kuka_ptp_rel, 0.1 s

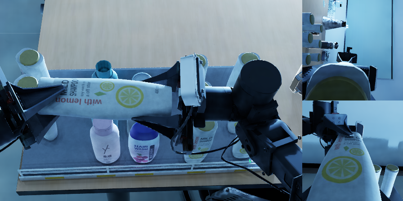R joints 20 90 68 26 -67 -2, 332 -8 334, 3 100 0, 100 -3 6, 59. L joints -8 69 53 15 50 -88, 333 125 342, 53 -85 0, 0 0 100, 43. Camera 5 1 872, 52 -4 -85, -1 -100 4

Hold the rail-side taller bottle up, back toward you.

R: PTP_REL {A1 -0.07, A2 0.16, A3 0.09, A4 0.16, A5 -0.17, A6 4.36}
R: GRIP(18.1)
L: PTP_REL {A1 0.03, A2 0.13, A3 -0.50, A4 0.22, A5 0.04, A6 0.11}
L: GRIP(83.6)
